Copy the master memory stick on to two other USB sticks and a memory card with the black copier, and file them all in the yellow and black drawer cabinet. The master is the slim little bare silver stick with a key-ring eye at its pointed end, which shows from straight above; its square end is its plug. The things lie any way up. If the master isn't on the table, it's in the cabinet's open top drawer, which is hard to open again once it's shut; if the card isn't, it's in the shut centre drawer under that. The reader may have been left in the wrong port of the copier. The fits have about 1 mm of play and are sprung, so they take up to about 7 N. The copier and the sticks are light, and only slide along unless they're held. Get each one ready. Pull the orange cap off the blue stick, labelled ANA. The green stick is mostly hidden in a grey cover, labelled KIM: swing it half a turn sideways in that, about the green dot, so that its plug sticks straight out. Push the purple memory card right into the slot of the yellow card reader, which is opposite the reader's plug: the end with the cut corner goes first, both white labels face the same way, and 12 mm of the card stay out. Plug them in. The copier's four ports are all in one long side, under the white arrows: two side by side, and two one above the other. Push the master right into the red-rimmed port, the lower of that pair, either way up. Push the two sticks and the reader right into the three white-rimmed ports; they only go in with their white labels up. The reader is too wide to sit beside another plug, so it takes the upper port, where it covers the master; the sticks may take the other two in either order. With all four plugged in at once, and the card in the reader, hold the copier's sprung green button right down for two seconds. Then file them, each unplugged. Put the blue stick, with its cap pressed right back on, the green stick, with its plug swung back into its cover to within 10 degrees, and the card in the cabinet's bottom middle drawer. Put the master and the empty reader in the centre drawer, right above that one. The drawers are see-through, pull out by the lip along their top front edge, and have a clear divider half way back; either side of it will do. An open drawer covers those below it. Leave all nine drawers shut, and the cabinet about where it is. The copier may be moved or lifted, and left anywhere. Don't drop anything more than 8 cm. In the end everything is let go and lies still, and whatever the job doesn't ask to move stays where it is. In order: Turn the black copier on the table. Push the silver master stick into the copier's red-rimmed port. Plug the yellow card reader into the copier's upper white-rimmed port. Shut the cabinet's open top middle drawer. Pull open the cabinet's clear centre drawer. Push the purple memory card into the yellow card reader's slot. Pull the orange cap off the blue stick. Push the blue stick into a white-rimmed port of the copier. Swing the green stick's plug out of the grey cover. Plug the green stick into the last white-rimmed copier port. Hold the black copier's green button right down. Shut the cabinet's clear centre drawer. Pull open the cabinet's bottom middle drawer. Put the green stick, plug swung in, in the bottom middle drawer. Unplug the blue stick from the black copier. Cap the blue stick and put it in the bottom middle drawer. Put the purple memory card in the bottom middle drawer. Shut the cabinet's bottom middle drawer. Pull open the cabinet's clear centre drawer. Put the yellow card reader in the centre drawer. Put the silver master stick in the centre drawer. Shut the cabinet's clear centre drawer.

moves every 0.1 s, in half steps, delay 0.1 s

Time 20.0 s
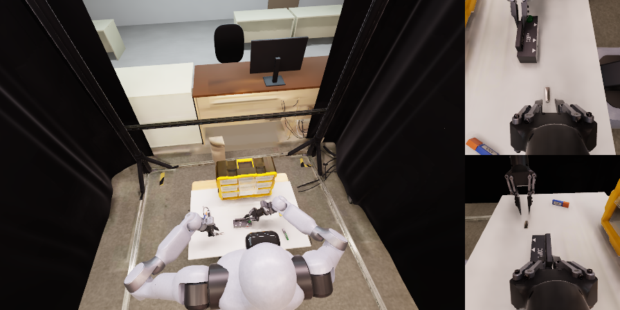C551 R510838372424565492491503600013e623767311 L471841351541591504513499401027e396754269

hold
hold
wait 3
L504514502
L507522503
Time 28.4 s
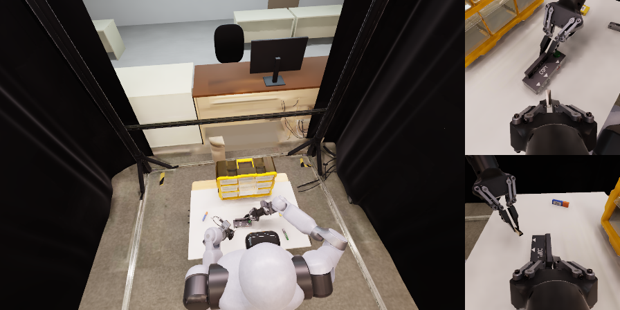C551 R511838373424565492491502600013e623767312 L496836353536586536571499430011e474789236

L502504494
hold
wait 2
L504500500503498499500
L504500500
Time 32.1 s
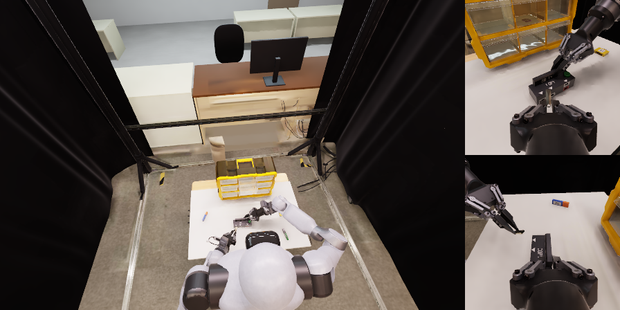C551 R511838373424565492491502600013e623767312 L499834354536562569590497455011e438774218

hold
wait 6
L515502500490488502500
L530502500481476505500
L551490502480474500500
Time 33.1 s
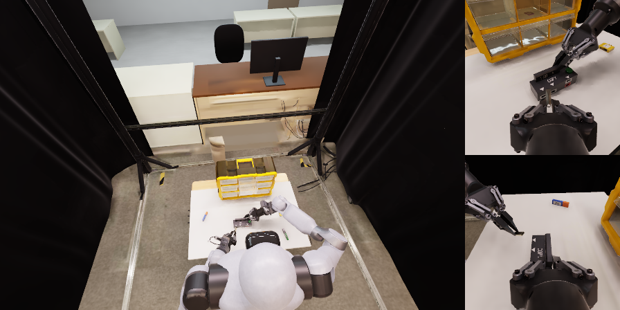C551 R511838373424565492491502600013e623767312 L499836353530567568592497461011e439776220

L548490505480474500500e393528655
L545496501477480508500e382528700
L546498498474478511500e455538681
L549504492472474510500e525544643
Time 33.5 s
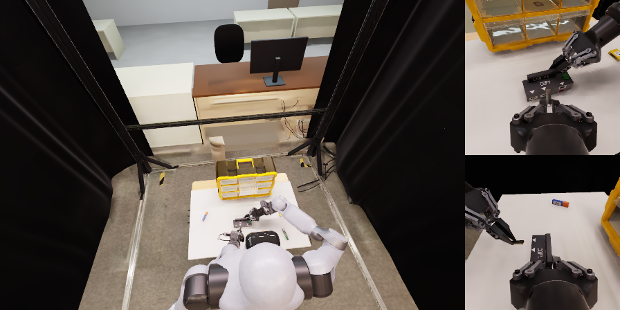C551 R511838373424565492491502600013e623767312 L507835354518576563598493480011e436783239

L552504495473474508500e576546603
L552510504479478504500
L542522504479476504500
L529536503483480504500e560516542
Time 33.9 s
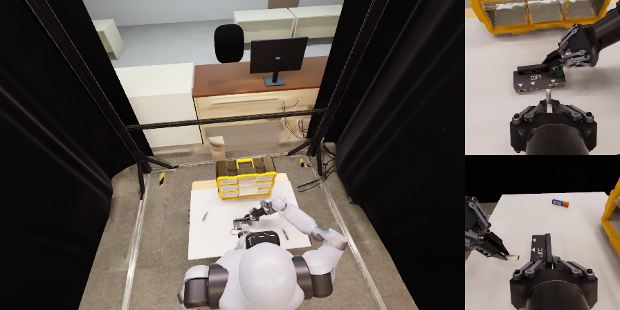C551 R511838373424565492491502600013e623767312 L516837353503587550600497500010e447790258

L518536508491488501500e509504551
L502532510497494503500
L504526506497496503500
L507520505496496500500e490496539
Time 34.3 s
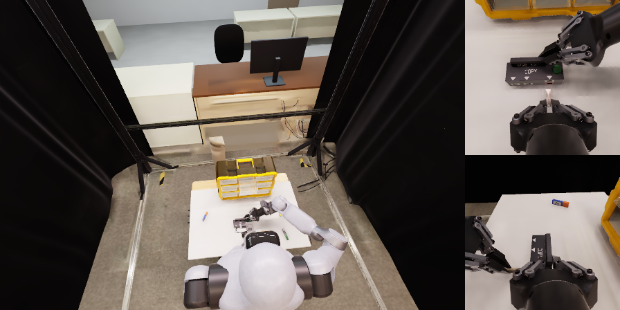C551 R511838373424565492491502600013e623767312 L519843353498590544600498508010e453792265

L505514504e478494547
L496506514
L499506513
L500504515e482492542
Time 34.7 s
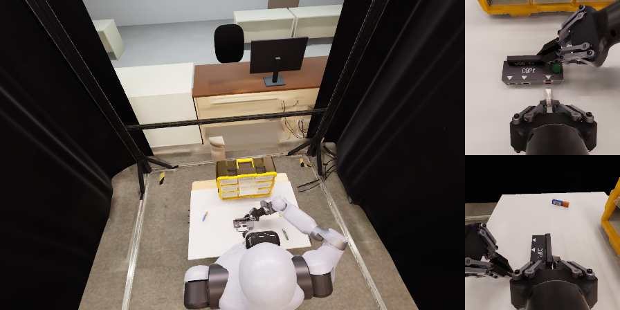C551 R511838373424565492491502600013e623767312 L519846355497591542599498510010e451791271

L500504515e474488552
L495500513
L498500504
hold
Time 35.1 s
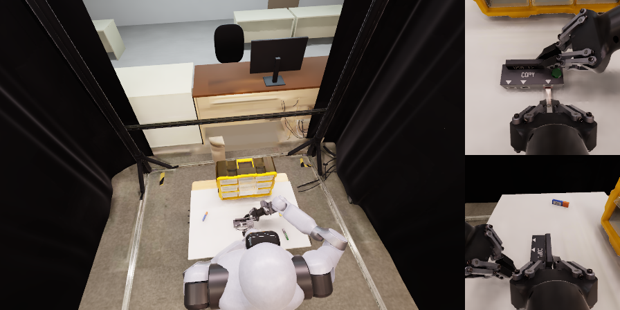C551 R511838373424565492491502600013e623767312 L520846357498591542599498510010e448789278

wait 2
L499500502
L500500504
L500500506
L499500508e486490533
L500500511e483488541
L496498516
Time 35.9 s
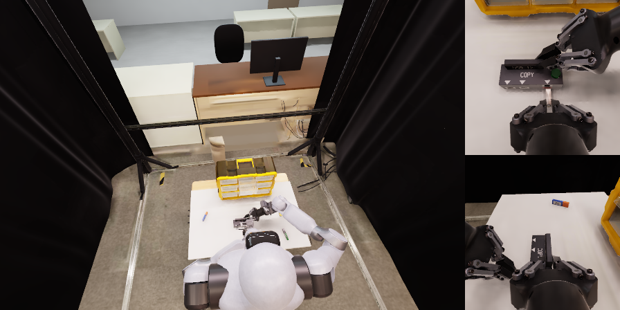C551 R511838373424565492491502600013e623767312 L520846358498591542599498510010e447789280

L500500511
L500498511
L501498507e492490525
L502498505e491492522
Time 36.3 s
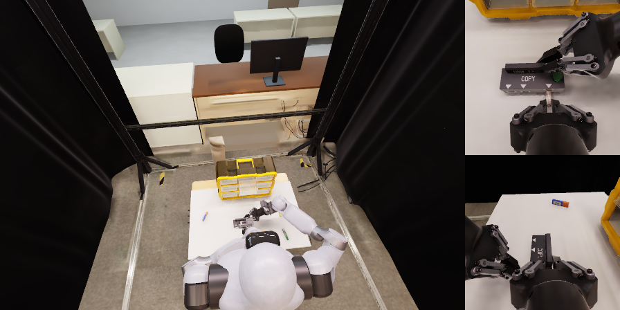C551 R511838373424565492491502600013e623767312 L519847359498591542599498510011e445788283

L500498506
L500498504
L500498504
L498498504
L498498504
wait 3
L499498508
L499498513
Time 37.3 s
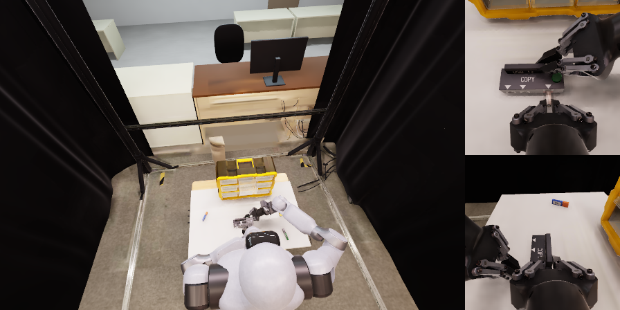C551 R511838373424565492491502600013e623767312 L519846360498591542599498510011e444787286

L498500514
L499502513e491488531
L499502508e491488527
L498500506
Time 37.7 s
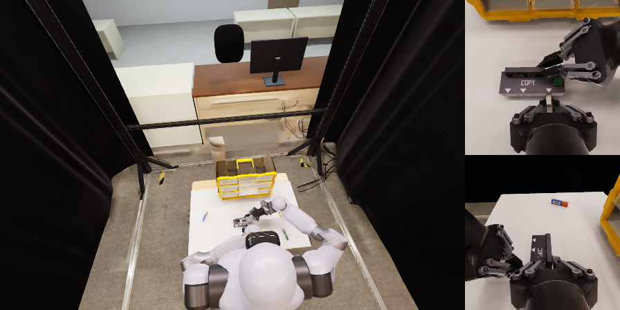C551 R511838374424565492492502600013e623767312 L519846362498591542599498510011e444786289

R499502493
R498502495
R498502495
R500502496
R500502496
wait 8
L500498500499500502510
L499498497499500502510
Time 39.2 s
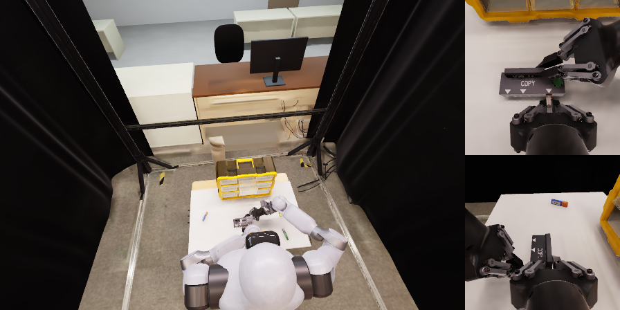C551 R511838373424565492491502600013e623767312 L519846363497591542599498510012e443785290

R500500504503500499514 L502502490498500499508
R500500504503500499514 L505502489e492494510
R502498505503500499512 L504472486501504498500e463470543
R502494510 L503444482500510500500
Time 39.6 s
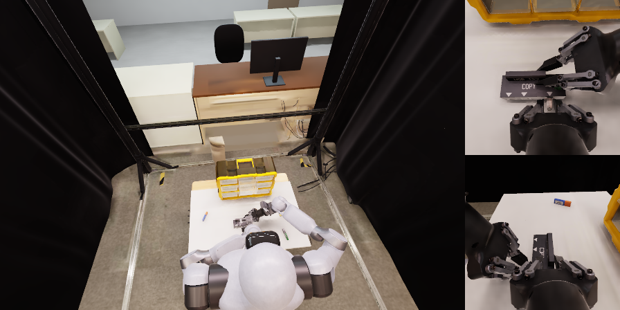C551 R510839371425565491490503599024e623767311 L519845362498591542599498511020e441782294

R502494510 L501432487502512501500e439356678
R521482511500504500500 L490426504507522503500
R541468511498508499500 L492432499507528499500
R544468509498508499500 L497442497504526495500
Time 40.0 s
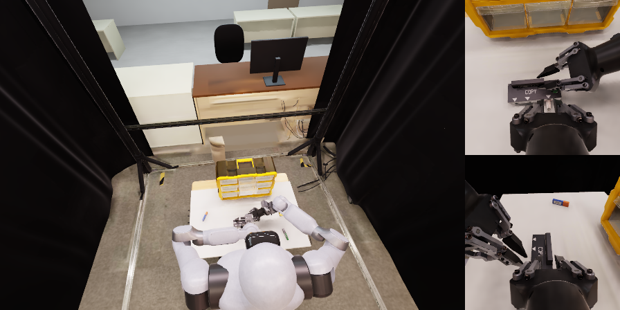C551 R515836373425566493493503600026e626766310 L518830363504589546600496498020e428760318

R533480505496516500500 L496456494504530495500e446442510
R528488505491528501500 L494464500505536493500e436434504
R530496501489534500500 L487476499507538494500
R527496503487536499500 L487486501507538494500
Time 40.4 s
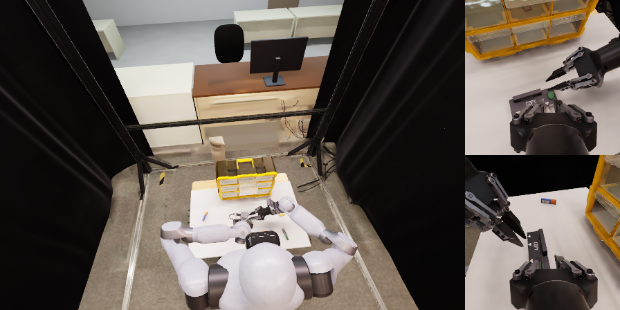C551 R521834375425566501508507599026e631764305 L518822365518586548597492477020e417750318

R525496502487536499500 L488496497504538495500
R524496504489536500500 L485498500506536496500
R525498502489538500500 L486500498507536494500
R525498502487538499500 L484504498505536493500
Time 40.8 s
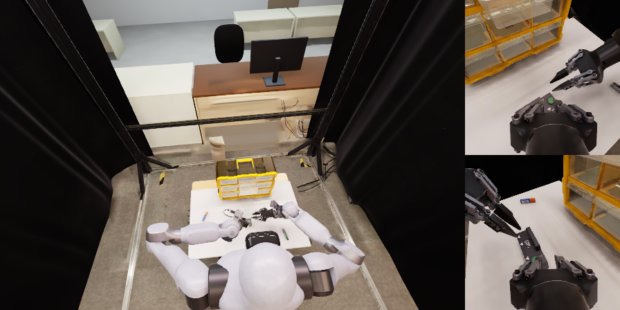C551 R527834377429568518538516591026e635764294 L517819367538581545584490448020e404739311

R525496502487536499505 L482508501506536496505
R526494504489536500505 L481512505506534496505
R524496504488536502506 L481514503504534495505e478454491
R523496503488538502500e505500467 L480514507506534496500e483456495
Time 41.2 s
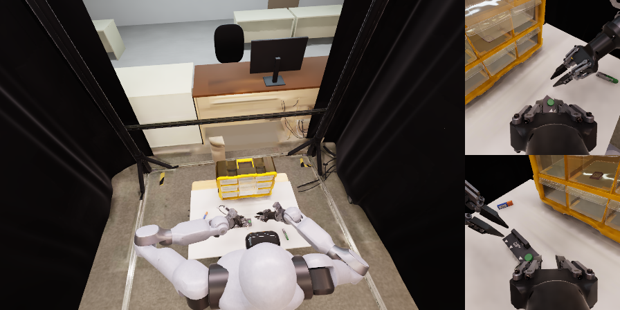C551 R533834378436571530561523575031e636766285 L515818368554576537566489426025e397731307

R522496505489538500505e506498474 L479516509506536496500
R523498501488534497500 L480520507506534496500
R521498502487536499505 L478522510506534496500
R524496504489536500500 L482524508505534493500
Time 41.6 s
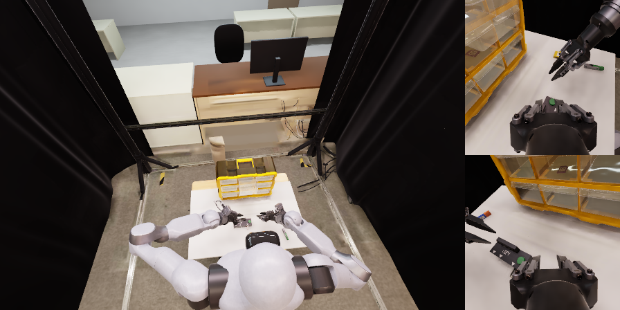C551 R539833381447574541580528553036e636767280 L513819370566571525543493410026e396725307

R525498502489536500505 L480534511507534494500
R524498504489536500500e490512487 L483542510506534496500
R520496504489536500500e488512493 L483562510506532496500
R520496504489534500500 L484576513507532494500
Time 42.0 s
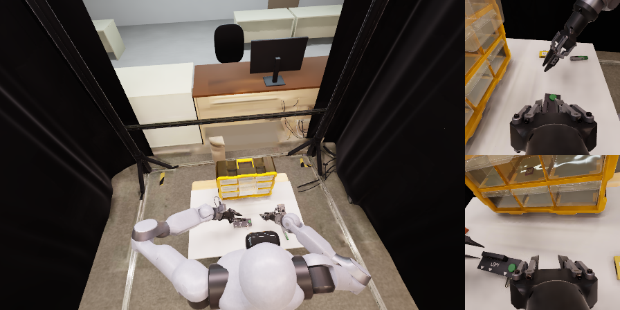C551 R545834382459578547591530530041e634768277 L511824372574566513520497402026e398725310

R508496501493520501500 L483564504501520498500e526538520
R513496505493524501505 L488536502e510524502
R524500506489534500505e496502514 L500508500
R522498505488538502506e500498522 L502504494
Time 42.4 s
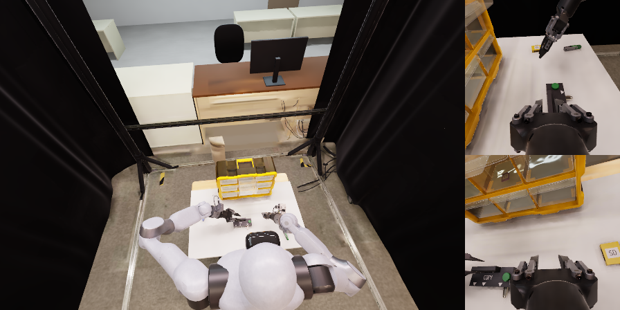C551 R549834382470582549595532504045e630773276 L509832374576565506508499400026e402730314

R527496509490536498500 L503506493
R521496507489536500505 L502506494
R520494508489536500500e478516521 L502506494
R524494510489536500500e480514528 L502504496
